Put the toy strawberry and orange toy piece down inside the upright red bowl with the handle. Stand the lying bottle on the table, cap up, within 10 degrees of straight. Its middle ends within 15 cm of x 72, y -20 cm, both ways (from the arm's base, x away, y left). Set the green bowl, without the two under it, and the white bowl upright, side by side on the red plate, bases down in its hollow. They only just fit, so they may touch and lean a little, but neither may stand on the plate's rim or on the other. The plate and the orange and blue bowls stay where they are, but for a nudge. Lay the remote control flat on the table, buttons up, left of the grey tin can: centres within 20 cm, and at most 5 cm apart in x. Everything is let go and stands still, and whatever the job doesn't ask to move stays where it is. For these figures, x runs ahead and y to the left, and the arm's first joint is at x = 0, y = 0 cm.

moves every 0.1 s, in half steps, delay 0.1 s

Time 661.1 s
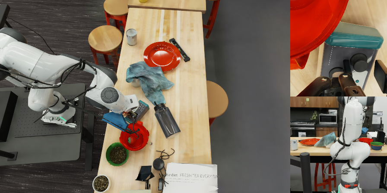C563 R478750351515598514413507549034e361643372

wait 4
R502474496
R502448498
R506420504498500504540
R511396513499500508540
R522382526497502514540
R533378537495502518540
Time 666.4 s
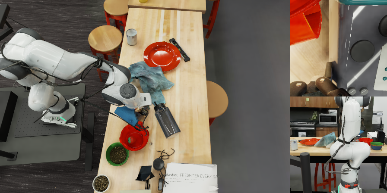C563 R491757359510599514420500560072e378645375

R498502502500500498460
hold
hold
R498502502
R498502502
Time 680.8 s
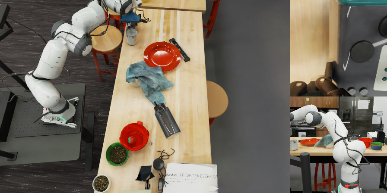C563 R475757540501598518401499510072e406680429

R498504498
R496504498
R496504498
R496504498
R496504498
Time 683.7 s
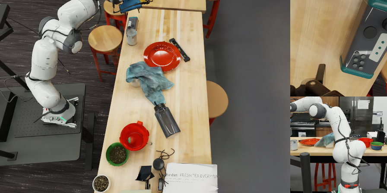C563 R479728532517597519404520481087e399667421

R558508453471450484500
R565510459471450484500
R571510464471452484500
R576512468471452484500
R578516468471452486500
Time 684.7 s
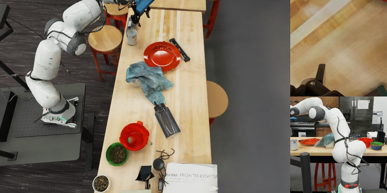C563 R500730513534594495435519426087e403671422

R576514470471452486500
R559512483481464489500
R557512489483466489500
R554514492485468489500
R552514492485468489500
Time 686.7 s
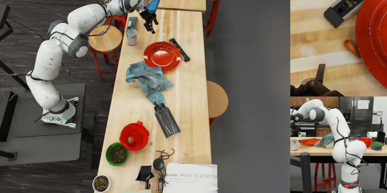C563 R519733500552584485474498403087e406672420

R505506508
R502506506
R500502506
R498502504
R498502504
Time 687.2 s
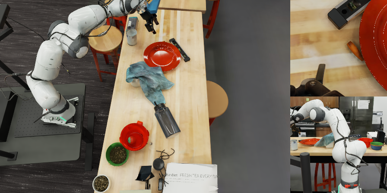C563 R520734501553584486477499403087e406672420

hold
hold
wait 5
R500516500500488504460
R498532500501474510460
R494546498501462514460
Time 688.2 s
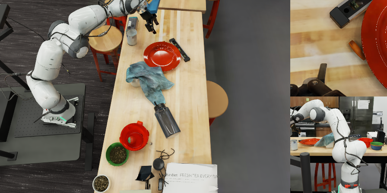C563 R520735502553584488480499402079e407673419

R491554493499458516460
R487554491499456516460
R481552491499454516466
R477552494499454514476
R477552492499454514486
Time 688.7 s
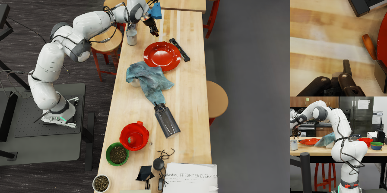C563 R521745502546589502506499400030e410672415

R477552492499464512500
R479554492499474508500
R483554493498484506500
R486556497498490504500
R489542491500494504500
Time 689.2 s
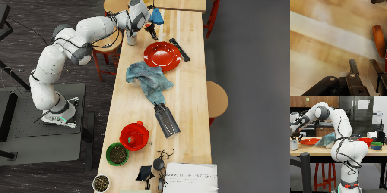C563 R520754501540591510524500403020e413672411

R493526485
R498512476
R498502474
R496500472
R494500470
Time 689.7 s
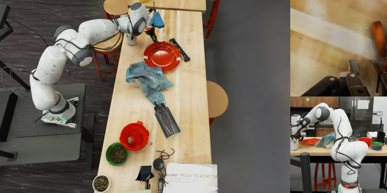C563 R521758499539591511525501403020e414673410

R490498475
R488498477
R484498481
R485498483
R483486489
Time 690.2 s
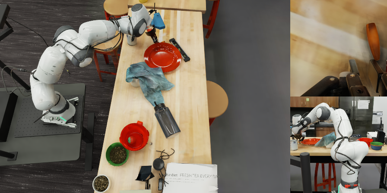C563 R522759498539591511526501403020e414673409

R484474495
R494454498496496502500
R504442500494492504500
R518454497493482509500
R528468494491476511500
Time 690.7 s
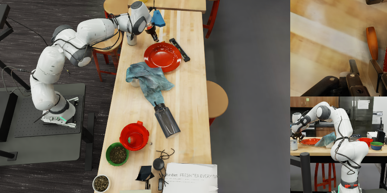C563 R522753498539591513529501404020e414672408

R533486491493474513500
R528502496495480510500
R526512502495484510500e542550497
R520514504495484510500e542552499
R522510504495484510500
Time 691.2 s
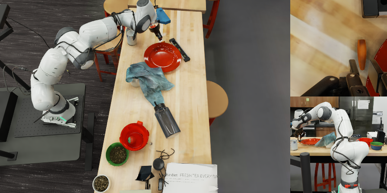C563 R526749496533593515541500409020e417675407

R528508500495486508500
R530508498493486509500
R526508498493486509500
R518508501495490506500e531548506
R512508503494494504500e524538504
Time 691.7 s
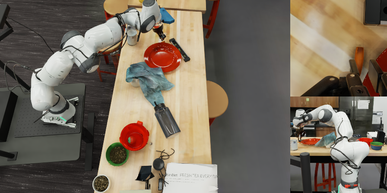C563 R530749496528594517550501413020e421680406

R508510499496498504500
R506510496494500504500
R504510496494500502500
R504510496494500502500
R502508498
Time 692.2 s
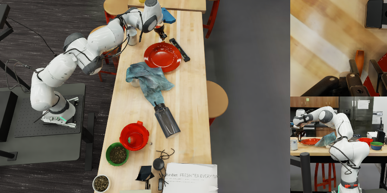C563 R530749497527595517551501414020e424683406

R502506498
hold
hold
hold
R498498502
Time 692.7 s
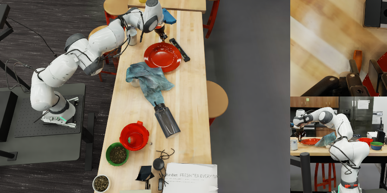C563 R531750496526595516551501414020e424685406

hold
hold
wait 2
R514510503500500498500
R527518508500498496500
R535528513502498494500
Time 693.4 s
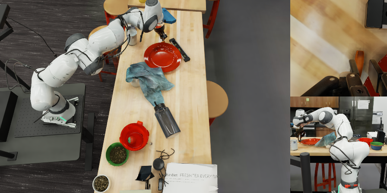C563 R531750497526595516552500414020e425686407

R539534517502496494500
R531526516504498494500e521548508
R525524516504498496500
R517524515506500498500
R513522511506502500500
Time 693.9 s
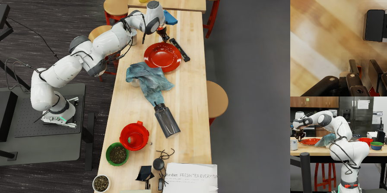C563 R536756498529594515554497416020e427692409

R509520507506502502500
R507516509506502502500
R505508510506502500500e513522487
R505504510506502500500e513520485
R498502506506502502500
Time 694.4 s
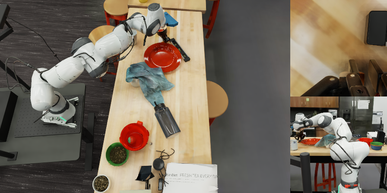C563 R537759499529594515554496416020e428695409

R494502498506504504500
R488502497506504504500
R482502495504504502500
R480502498504504502500
R482502499e506486471
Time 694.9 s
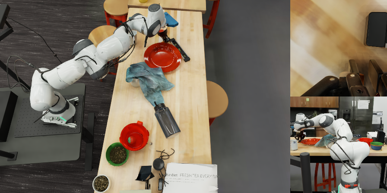C563 R537759498529594517555498416020e430696407

R482502499e504486474
R484502499
R486502499504504502479
R486502501504504502479
R490502499502504502483
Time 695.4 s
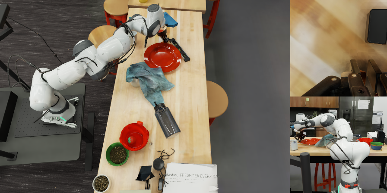C563 R536759498529594517554499416015e430696405

R492502499502502500488
R494502500500500500488
R496502500500500498488
hold
hold
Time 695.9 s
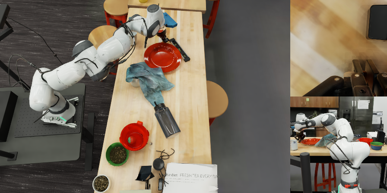C563 R535759498529594517553500415012e430695404

hold
hold
hold
hold
hold
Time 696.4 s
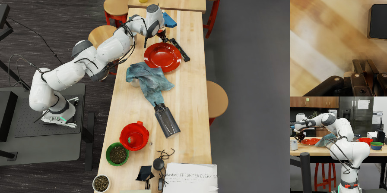C563 R535759498529594518553499415012e430694403

hold
R502478502
R502456504
R492418497
R479382490
R460354471500504504490
R442342453500506506490
R432348423501516510490e459396419
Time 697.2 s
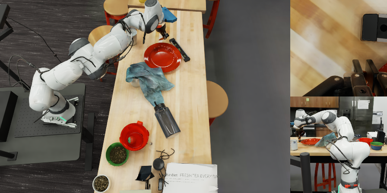C563 R534746497532593518552499415012e427688401

R428362399501524510490e450394408
R435394393501528512490
R443420394501530510490
R448438400499530510490
R456456429499522508490
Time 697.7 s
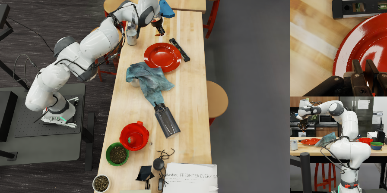C563 R526725481531594515538503407012e420672388

R458456431501524508490
R458454427503528510490
R459448419505532510490
R463442411505534508490
R463440409505534508490
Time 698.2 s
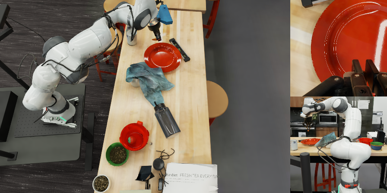C563 R522721466529595511519505402012e413664380

R461440413502534506490
R461440415502534506490
R459440417502534506490
R459440419504534506490
R459442417504534506490
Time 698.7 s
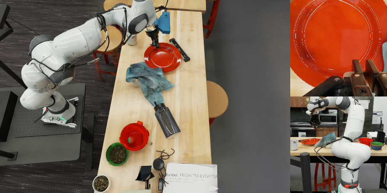C563 R518716448527596506495508400012e402656375

R461442417502534506490
R462444421502532506490
R462444423502532506490
R462444425502532506490
R462444425502532504490
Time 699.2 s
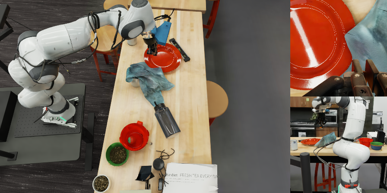C563 R514712429523597503470510405012e391650375

R462446427502532504490
R462450429500530504490
R464452431500528504490
R471456460498514502490
R475456460498512502490
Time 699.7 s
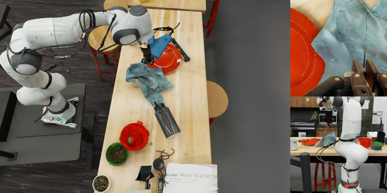C563 R510709410520598500446511417012e380646382

R474456456500514502490
R472456446502518504490
R477458464502510502490
R479460464502512502490
R477464464502512504490
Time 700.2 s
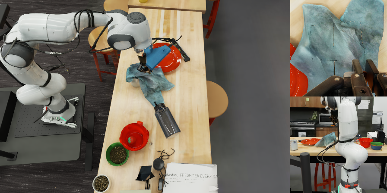C563 R506708395517598497432510428012e375645389

R474466454504518504490
R480466472504512504490
R481468469504514504490e490498503
R481472467506516504490
R479474458506520504490
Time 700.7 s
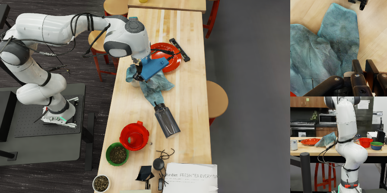C563 R502708381514599495421508440012e373645390

R484474473506514504490
R484476473506514504490
R483478469506516504490
R483480459506518504490
R488478473506512504490
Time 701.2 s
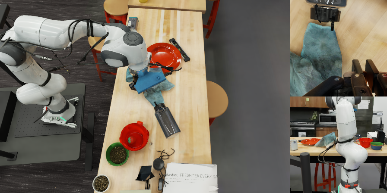C563 R499709366511599494411507455012e373644389

R488480471506512504490
R489482467508514503490
R488484457508518503490
R494484470508512503490
R495486468508512503490e509500465
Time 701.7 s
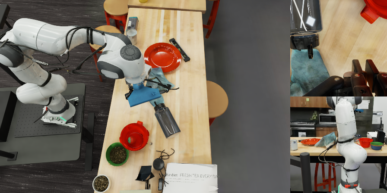C563 R494710351508600494404506471012e373644387

R497488464508514503490
R496490454506516505490
R502488470506510505490
R505490467506510505490
R505488459506512505490
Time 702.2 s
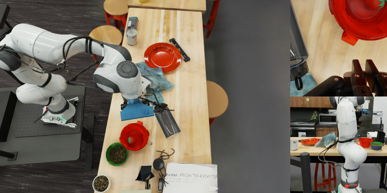C563 R490713338505600496401504488012e374644382

R504486450506514505490
R509480459506510504490
R513478465506508504490
R516476473506506504490
R516474479506504502490
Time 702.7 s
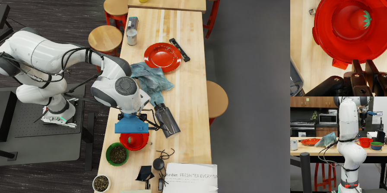C563 R486716325502600497400502503012e375644377

R519472484506502502490
R519472490504500502490
R520470496504498502490
R522470500
R522470502504496502490
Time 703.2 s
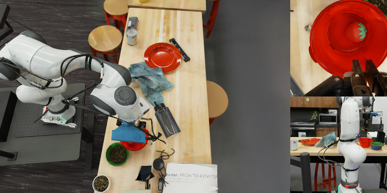C563 R485718319500600498401500511012e377645372

R520470500504496502490
R520470500504496502490
R522470504504494500490
R523468508504492500490
R525468514504490500490
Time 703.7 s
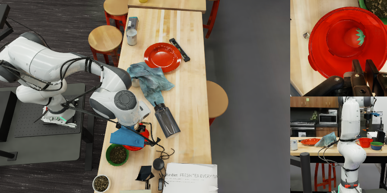C563 R484718316499600499401500515012e377645370

R525466516502488500490
R526466518502488500490
R524466518502488500490
R526468518502488498490
R523474512502490498490
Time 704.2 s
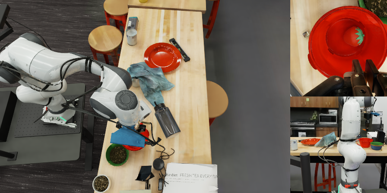C563 R485717317498600499401499514012e378645369

R516480505502492498490
R510488499
R504494498
hold
hold
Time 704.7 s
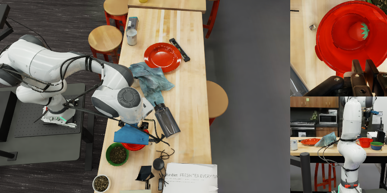C563 R488714318499600500400499510012e379646367

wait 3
R504530500
R512558499
R520584496
R528602494
R530610494498504496490
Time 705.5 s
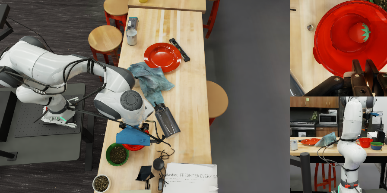C563 R488720318498600501400498508012e380647365

R530608496498506494490
R526604498498506494490
R520594498498508494490
R516582499498508494490
R512568499496508494490
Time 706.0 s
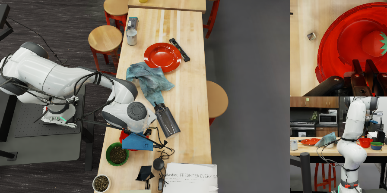C563 R491738317497600502400497507012e383649359

R510552497496506494490
R510542499496506496490
R508536497496506496490
R508532497496506494490
R508532497496508494490
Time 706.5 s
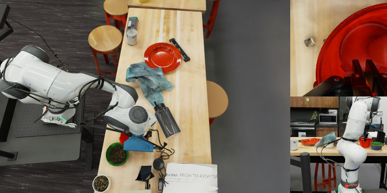C563 R492747317497600501400497507012e384650356

R508530497496508494490
R506530496498508494490
R508528495498506494490
R506524496498506494490
R506518496496506494490
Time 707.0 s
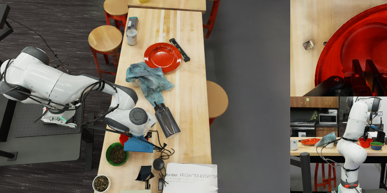C563 R492750317497600502400497507012e384651355

R506514496496506494490
R506510496496506494490
R506508496496508496490
R506508496496508496490
R504508498496506496490
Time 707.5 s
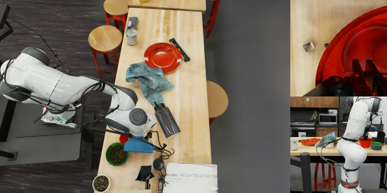C563 R492752317498600501400498508012e385651354

R502506498
hold
hold
R498496498
R498494500
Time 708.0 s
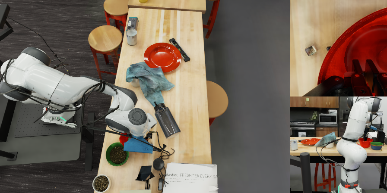C563 R493753317500600500401500510012e385651355

R498496500
R498496500
hold
hold
hold
hold
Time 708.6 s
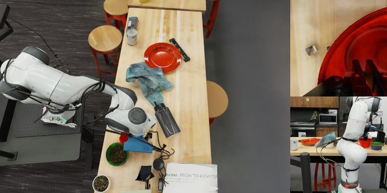C563 R493752317500600499401500510012e385651355

hold
hold
R500500502502500500514
R500500502502500500511
R500500502502500500511
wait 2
